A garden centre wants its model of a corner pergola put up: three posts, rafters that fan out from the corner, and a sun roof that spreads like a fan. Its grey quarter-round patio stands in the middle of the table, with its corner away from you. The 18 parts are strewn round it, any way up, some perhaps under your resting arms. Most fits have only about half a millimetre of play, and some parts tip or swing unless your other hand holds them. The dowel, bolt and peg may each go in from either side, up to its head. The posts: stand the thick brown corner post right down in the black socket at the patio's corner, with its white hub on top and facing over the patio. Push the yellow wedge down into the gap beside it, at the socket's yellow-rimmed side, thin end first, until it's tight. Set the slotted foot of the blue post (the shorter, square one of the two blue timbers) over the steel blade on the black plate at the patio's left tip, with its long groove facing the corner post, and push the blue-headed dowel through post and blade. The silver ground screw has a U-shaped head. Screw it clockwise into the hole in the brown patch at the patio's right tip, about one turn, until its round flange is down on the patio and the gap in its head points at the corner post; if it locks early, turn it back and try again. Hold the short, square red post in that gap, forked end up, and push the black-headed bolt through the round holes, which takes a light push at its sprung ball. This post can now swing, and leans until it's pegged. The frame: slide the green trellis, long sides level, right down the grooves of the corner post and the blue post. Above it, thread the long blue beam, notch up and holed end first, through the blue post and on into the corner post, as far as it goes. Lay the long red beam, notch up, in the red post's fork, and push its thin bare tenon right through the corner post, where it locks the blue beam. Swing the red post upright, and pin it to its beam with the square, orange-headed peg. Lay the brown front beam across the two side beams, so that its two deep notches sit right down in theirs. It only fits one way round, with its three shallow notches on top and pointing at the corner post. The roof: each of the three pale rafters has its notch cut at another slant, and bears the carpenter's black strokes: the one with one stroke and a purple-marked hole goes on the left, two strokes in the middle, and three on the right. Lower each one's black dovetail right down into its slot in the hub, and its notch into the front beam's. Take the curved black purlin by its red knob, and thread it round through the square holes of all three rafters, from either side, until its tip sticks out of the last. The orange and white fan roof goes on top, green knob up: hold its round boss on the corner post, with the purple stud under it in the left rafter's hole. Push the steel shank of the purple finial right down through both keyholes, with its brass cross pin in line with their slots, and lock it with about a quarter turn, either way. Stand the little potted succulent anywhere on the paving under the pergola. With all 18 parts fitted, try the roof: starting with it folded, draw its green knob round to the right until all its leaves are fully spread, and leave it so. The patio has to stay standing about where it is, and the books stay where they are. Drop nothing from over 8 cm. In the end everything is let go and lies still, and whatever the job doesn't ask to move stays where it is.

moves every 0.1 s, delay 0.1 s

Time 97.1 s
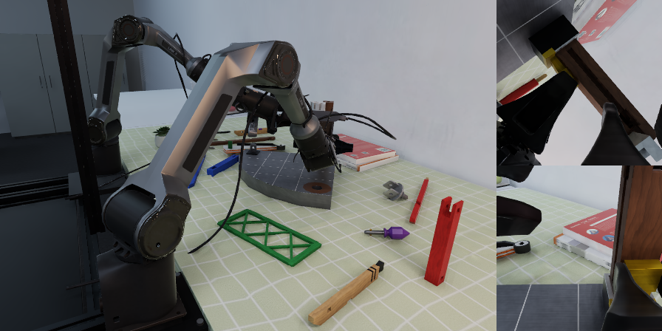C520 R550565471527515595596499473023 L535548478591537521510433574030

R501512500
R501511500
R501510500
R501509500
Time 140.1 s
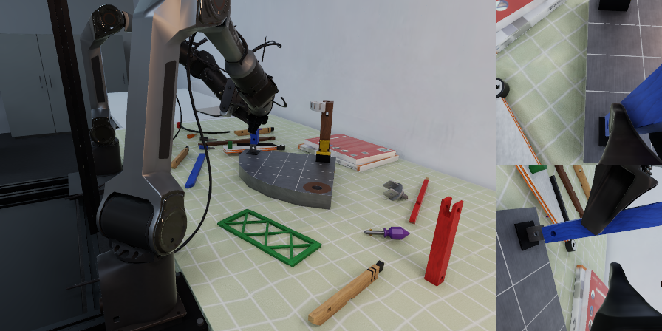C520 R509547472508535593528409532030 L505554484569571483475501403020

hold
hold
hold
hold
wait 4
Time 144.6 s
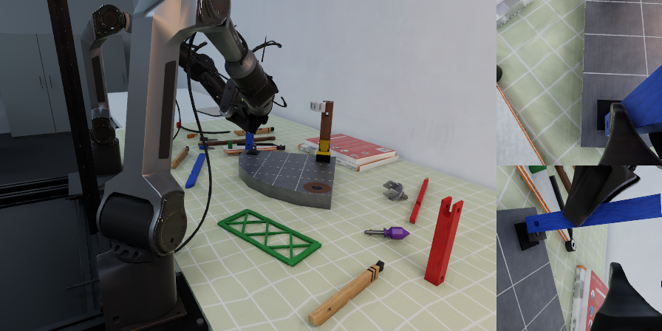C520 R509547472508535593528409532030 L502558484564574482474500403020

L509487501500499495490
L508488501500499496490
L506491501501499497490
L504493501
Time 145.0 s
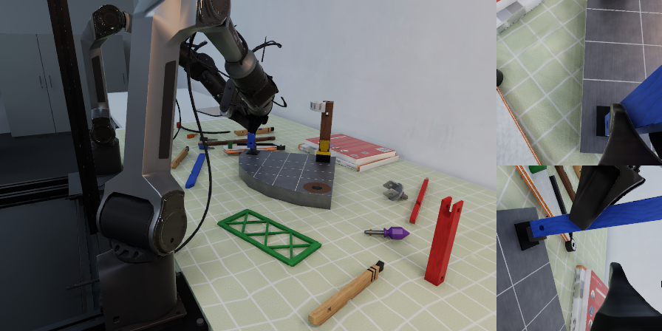C520 R509547472508535593528409532030 L503557484566573482475499403020

L504493501
L504493501
L504493501
L504493501
L504493501
L503494501
L502496500
L501497501
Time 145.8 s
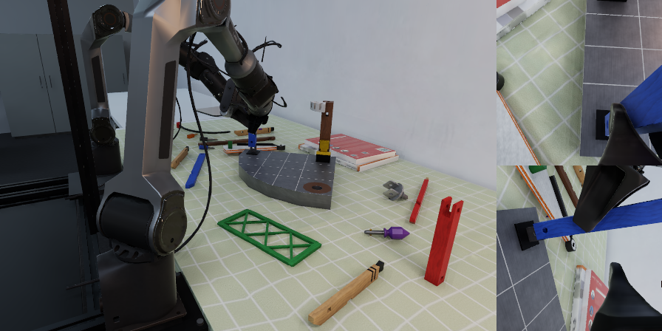C520 R509547472508535593528409532030 L504556484567572482475499403020

L501498501
L500498501
L500498501
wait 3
L500504501
L500508501
L500508501
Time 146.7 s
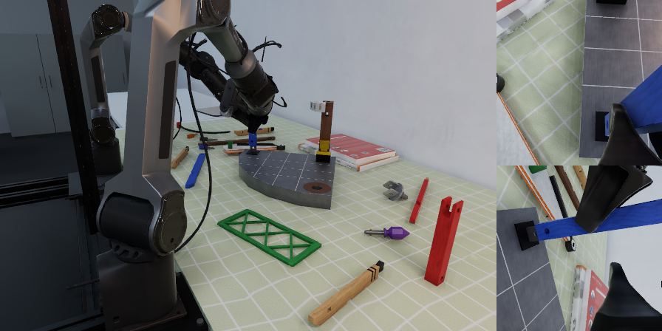C520 R509547472508535593528409532030 L504555483567572482475499403020

L500511502
L499514502
L499515502
L499517502
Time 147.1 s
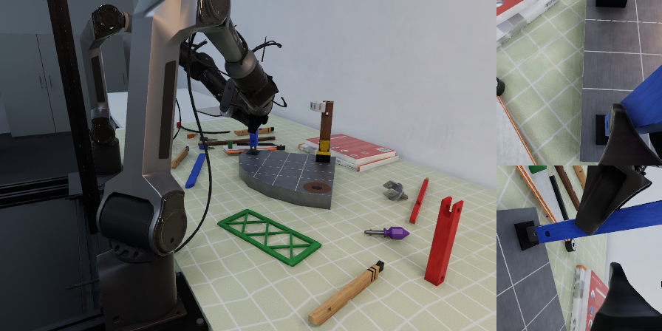C520 R509547472508535593528409532030 L504555483569571482475500403020

L499518502
L498518502
L498515502
L498512502
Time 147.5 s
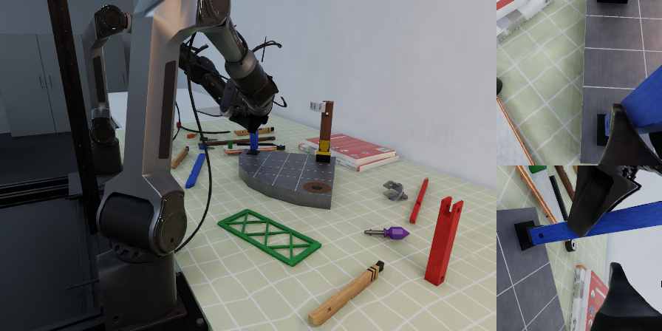C520 R509547472508535593528409532030 L505558483569570482475500403020

L498511502
L498511502
L498511502
L498510502
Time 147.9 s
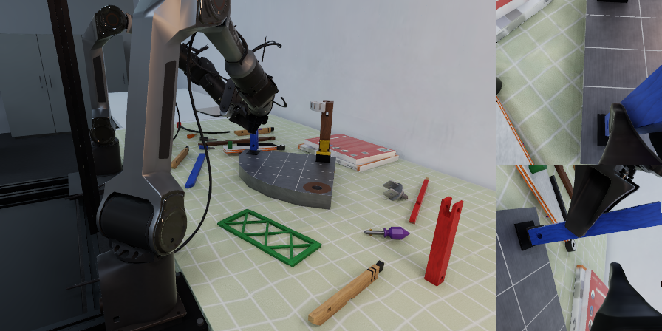C520 R509547472508535593528409532030 L505558483569570482475500403020

L498510502
L498508502
L498507502
L498507502
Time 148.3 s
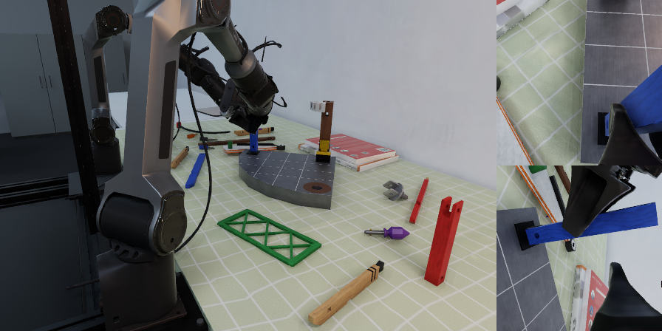C520 R509547472508535593528409532030 L505559483568571482475500403020

L499506502
L499506502
L499506502
L499506502
L498506502
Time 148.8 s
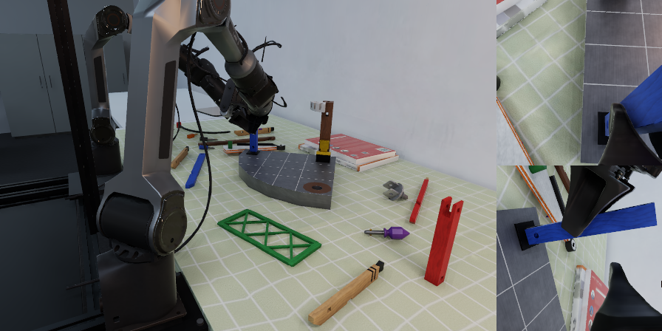C520 R509547472508535593528409532030 L505559483568571482475500403020

L499505502
L499504502
L499504502
L499503501
L499503502
L499503502
L499503502
L499503501
L499503501
L499503501
L499503502
L499503501
L499503501
L499503502
L499503501
L499503501
L499503501
L499503501
L499503501
L499503501
L499502501
L499502501
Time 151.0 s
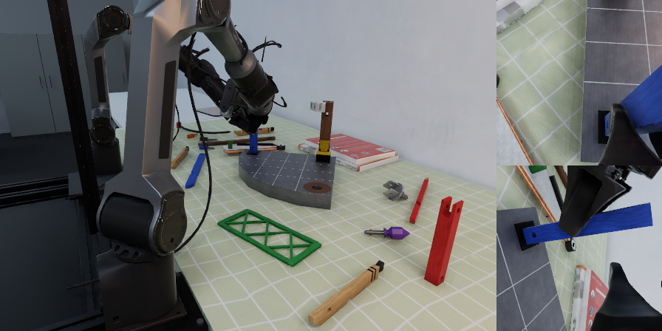C520 R509547472508535593528409532030 L504560483568571482475500403020

L499502501
L499502501
L499502501
L499502501
hold
L500500500500500500521
L500498500500500500521
L500498500500500499516
L501497501
L496493501
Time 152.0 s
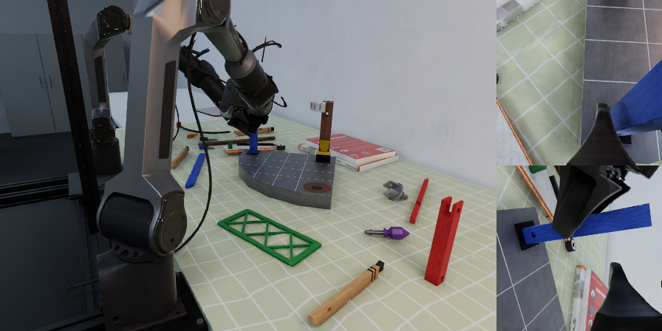C520 R509547472508535593528409532030 L504561483568571482475500403039

L492488502
L485481504500500500500
L480474505
L475487511497497507500
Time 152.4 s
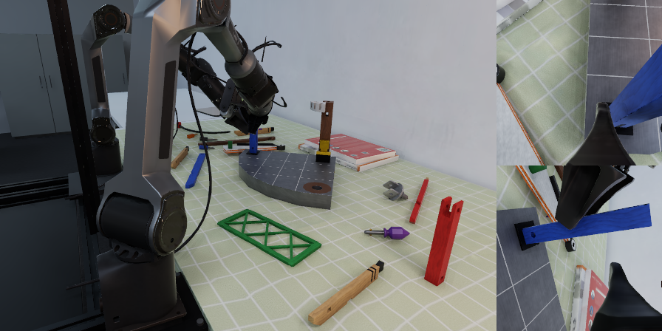C520 R509547472508535593528409532030 L502559485568572484476501403039

L473503516494493513500
L471514521493490518500
L472514524494488519500
L471514525495487519500
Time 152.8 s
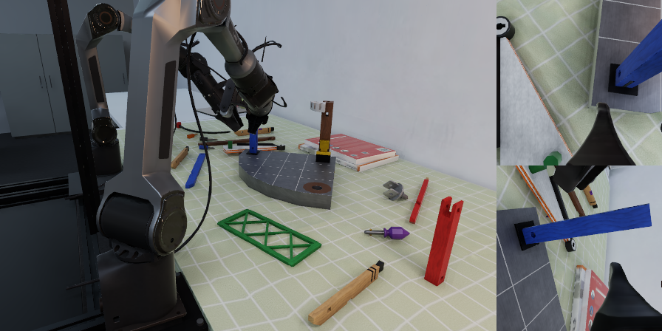C520 R509547472508535593528409532030 L493560491558580485484493402039

L470515526496486519500
L469514527497486519500
L468512528498485519500
L467510529500484519500
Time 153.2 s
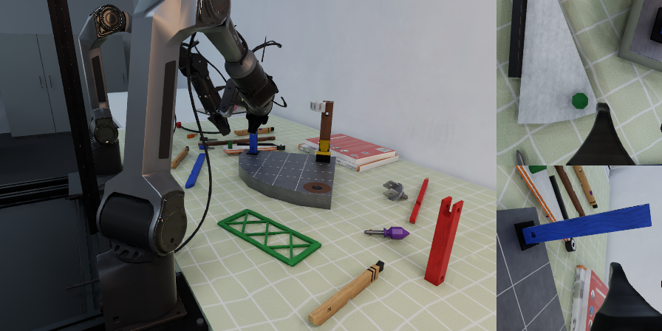C520 R509547472508535593528409532030 L485565498544589488499487401039

L466509530501483518500
L468506528502484517500
L472504525502486514500
L476501521502488512500
